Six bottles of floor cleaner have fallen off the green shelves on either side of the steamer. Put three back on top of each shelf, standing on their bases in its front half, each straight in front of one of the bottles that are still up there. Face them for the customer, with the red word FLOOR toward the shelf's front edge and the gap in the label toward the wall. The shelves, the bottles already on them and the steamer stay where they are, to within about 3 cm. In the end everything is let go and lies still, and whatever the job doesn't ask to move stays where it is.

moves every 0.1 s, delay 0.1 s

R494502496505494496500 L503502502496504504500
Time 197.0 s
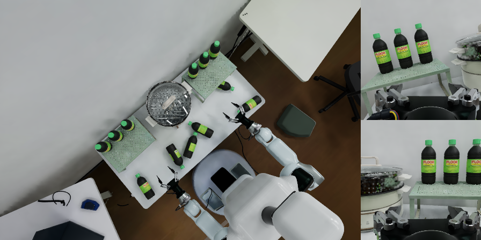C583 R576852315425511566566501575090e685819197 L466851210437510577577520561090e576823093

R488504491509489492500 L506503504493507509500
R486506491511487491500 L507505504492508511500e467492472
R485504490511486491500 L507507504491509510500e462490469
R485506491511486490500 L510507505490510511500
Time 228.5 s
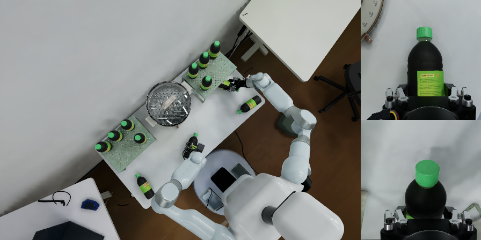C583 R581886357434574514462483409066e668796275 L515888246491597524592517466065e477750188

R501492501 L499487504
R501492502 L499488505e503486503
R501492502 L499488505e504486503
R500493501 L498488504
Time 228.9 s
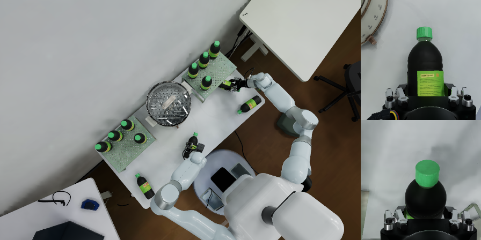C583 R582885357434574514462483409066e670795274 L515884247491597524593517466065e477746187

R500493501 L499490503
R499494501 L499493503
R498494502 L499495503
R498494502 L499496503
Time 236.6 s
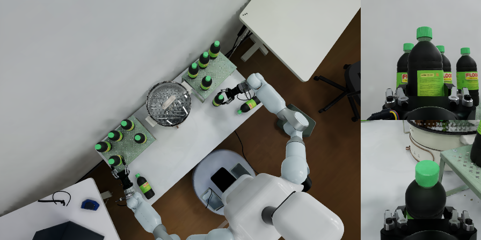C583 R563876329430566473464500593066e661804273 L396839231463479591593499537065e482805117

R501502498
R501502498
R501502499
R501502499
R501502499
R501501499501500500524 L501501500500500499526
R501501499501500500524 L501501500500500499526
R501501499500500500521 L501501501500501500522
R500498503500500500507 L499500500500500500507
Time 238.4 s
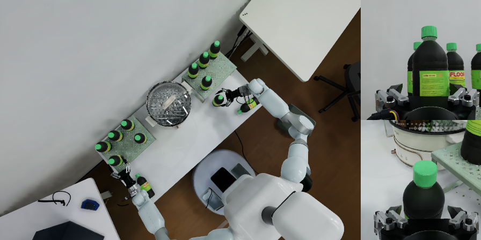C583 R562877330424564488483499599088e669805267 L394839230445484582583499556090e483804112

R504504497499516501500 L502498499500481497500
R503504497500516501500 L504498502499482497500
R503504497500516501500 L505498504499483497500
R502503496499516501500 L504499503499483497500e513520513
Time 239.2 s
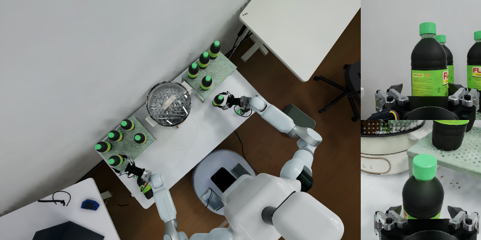C583 R564878333426562527532498595088e681811249 L394841227409493541541500591090e492816119

R499502496499516502500 L500497502500482497500
R499503496499517502500 L499498500500482497500
R498502496500517502500 L499498501500481497500
R498503496499517502500e491517476 L499498500500481497500
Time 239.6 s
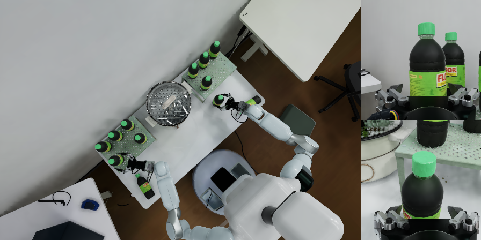C583 R565878333434560545554498584088e680818239 L394840227401498515515499599090e495822133

R498502496499517503500e489516478 L500498500501481497500
R498502495500508502460 L499499500501489498460e510505530
R497504493499502501460 L498499502500497499460e507504512
R500502498499500500460 L498502496500499500460
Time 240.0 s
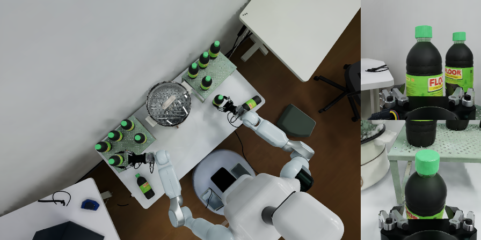C583 R565879333441558556568499573072e677823232 L395839228400501495495498600073e498824148

R500502499499500500460 L500502498500500500460
R500502499499500500460 L500503498500500500460
R501502499499500500460 L500503499500500500460
R502486501499497500490 L501490502500504500490
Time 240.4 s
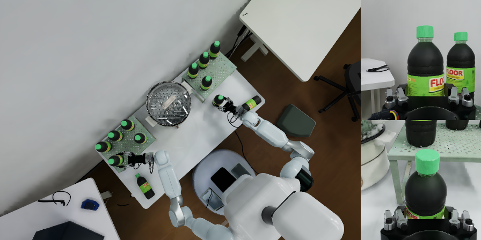C583 R565879333441558556568499573066e677823232 L394839227400501495495498600065e498824147

R503470503499494500490 L500477505500508499490
R505459511501490500490 L501477509501513500490
R506453517502487501490e526461539 L502479513503516502490
R508462518502490500490e523461537 L502488509502513502490e499499475
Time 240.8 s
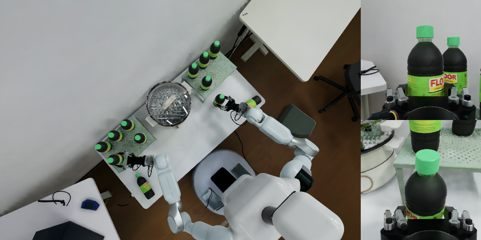C583 R566871332435561546560503580066e682817237 L395836230400504509509499600066e497823139

R508462519503489499490 L503489509501513502490e500498477
R505461516501487500490 L503489510502514501490
R505462519502490500490 L502489507502512501490
R504461522503489500490e508458533 L503489508502513502490
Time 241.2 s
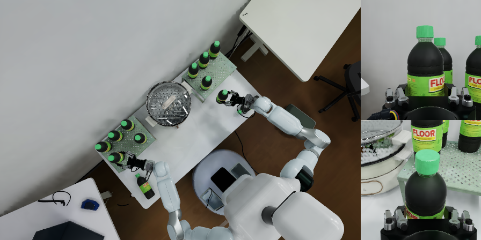C583 R568859336429562534546504589066e689802250 L396836233404504528528498596066e496822128

R502460519502487501490e505455535 L504490510502515502490
R504464521503489500490 L503490507502512502490
R500465523503490500490 L503489507502512502490
R494465523502488501490 L505489510502515502490
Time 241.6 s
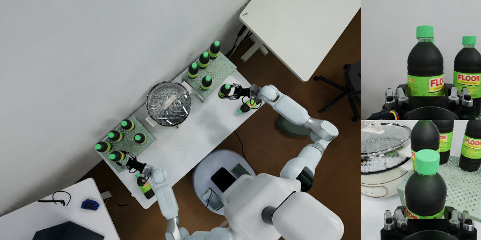C583 R569848340424562521530505595066e690790261 L398836236411504546546497589066e493818119

R493463526503490502490 L503489506501513502490
R491468528503491503490 L504489507501514502490
R489476524502491503490 L507488511502518502490
R487481525502492503490e472502521 L506489508502519503490
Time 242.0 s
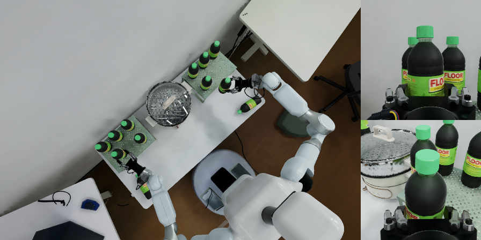C583 R567839348422561509514504599066e683787269 L401836240424504564564497577066e491813112

R485483523502491503490e469502521 L506490506502519503490
R486487523502491503490 L506491506501519502490
R485488523502492503490 L506491506501519502490
R485490521502493503490 L506488506502519502490e494494501
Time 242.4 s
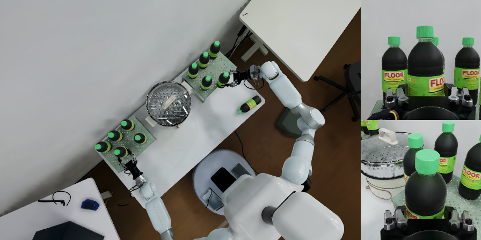C583 R564837355420560499501503600066e671789277 L405837243446503584584496554066e488807108

R484491519502493503490 L506489506502519502490e494497506
R485493517502493502490 L504488505502518502490
R485493516501493502490 L504487505502519502490
R485493515501494502490 L506487506502519502490
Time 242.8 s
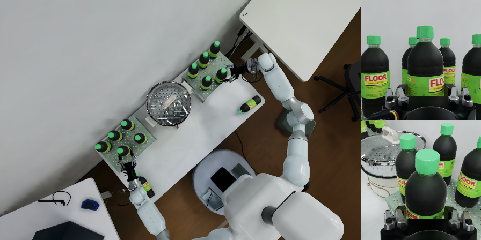C583 R561837361421560491490502599066e657788284 L410836245473503596596497527066e485805110

R484494515502494502490 L506489505502518502490
R485496512502495502490 L507490505502518502490
R486497511501496502490 L507491505502519502490
R490500507501497502490e473485509 L503496504502514501490
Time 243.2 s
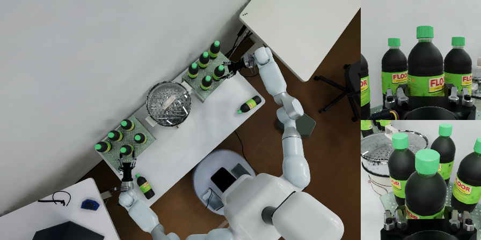C583 R557839366421560485481500598066e643785289 L416836247502502600600497498066e481804120

R492500504 L497500504501507501490
R496501502 L499503503501505501490
R498499502 L500499503501504501490
R497498502 L498498503
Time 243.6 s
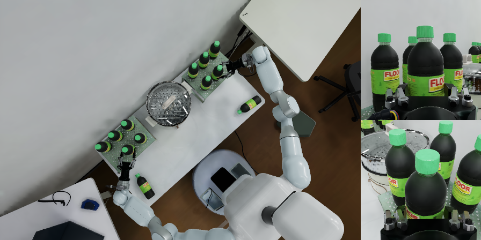C583 R556841367421560484480500598066e637782291 L417839247515502599599497485066e478804131

R497499502 L498498503
R497501501 L500501503501499501490
R498502501 L500503503
R499503500 L501504502
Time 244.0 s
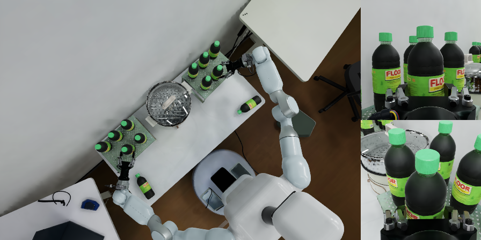C583 R556841367421559484480499598066e636782291 L416839248514501599599498486066e478804134

R499502500 L501504501
R499502500 L501503501
R500502500 L502503501
R500502500 L502503501
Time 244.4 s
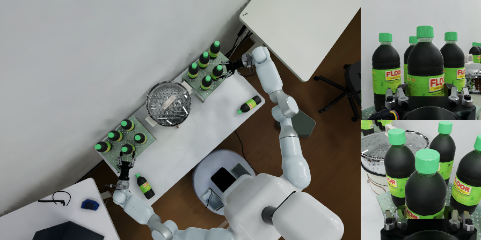C583 R555841367420558484480499598066e636782291 L416839248514501599599498486066e478804134

R500502500 L502503500
R500502500 L502503500
L502503500
L502503500
L502503500
R500502500500501500524 L502503500500501500526
R500502500500501500524 L502503500500501500526
R501502500500500499521 L501502500500500500523
R501499502500500500506 L500497501501500501507
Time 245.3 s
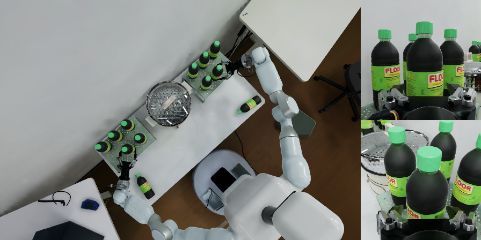C583 R555842367421559484480499598086e636783291 L416841248514501599599498486086e478804135

R499498501 L500497501
L499498500
L499498500
hold
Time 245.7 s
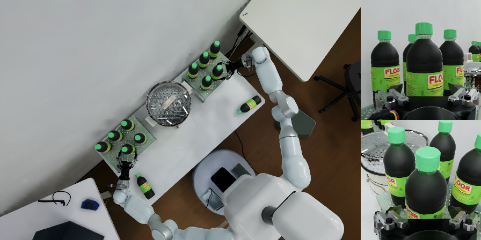C583 R555842367421559484480499598089e636782291 L416840248515501599599498485090e478804135

R510491503 L498499490
R520483505500499499500 L495499479
R531482507500504501500 L495501468498499500500
R535486508500509503500 L498503464495499499500
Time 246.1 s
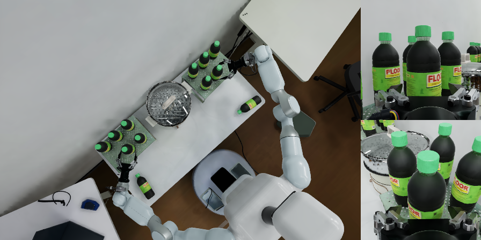C583 R559837368420558484480500598089e639781291 L416840243515501599599498485090e478804132

R533497503500507501500 L502503474496500499500
R528507499498511502500 L504504481492500497500
R521512496496515505500 L506507481486499495500
R526524490494516503500e555507474 L506508476483499496500
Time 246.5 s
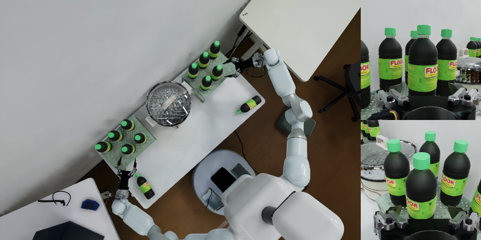C583 R568835369415553496496501600089e657785285 L415842232513511599599493488090e478801119

R524526490493517503500e551502474 L508511478483500495500
R522527487493516502500 L508512480484500495500
R521526487492517502500 L506512480484499496500
R520525485492517502500 L507513479483499496500
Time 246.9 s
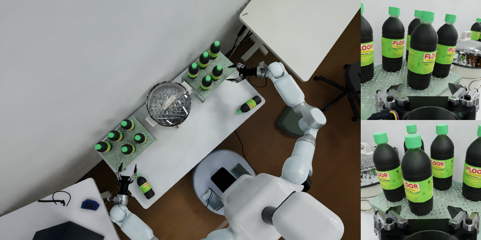C583 R575842368413547514522511597089e676787275 L416846223513533593598484493090e478792106

R519525483493516502500 L508514478483498495500
R520525482492516501500 L509516478484497495500
R520524481492516501500 L510518478484497496500
R519522481492517500500 L511520478484497497500
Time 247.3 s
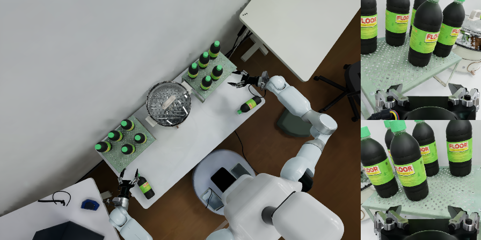C583 R582850363417545532545522586089e688784266 L418852214511554583597476502090e477785099

R519522479492517500500 L510519479485497497500
R519519478492516500500e519488484 L510519480486497497500
R520520478491516499500e516490485 L510518481487496498500
R518517479491516500500 L510516481487495498500
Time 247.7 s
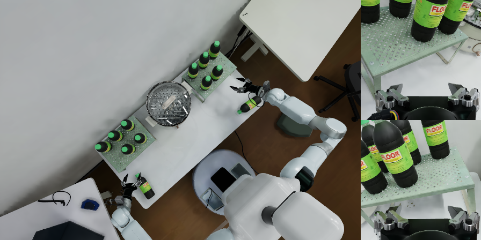C583 R590857357426548548565532569089e696779260 L421859205509570571596474513090e478780095

R518516478491516500500 L511516482487496498500
R518514479491516499500 L510514484488496498500
R518513479491516499500 L509513484488496499500
R517510480491516499500 L508510486490497499500
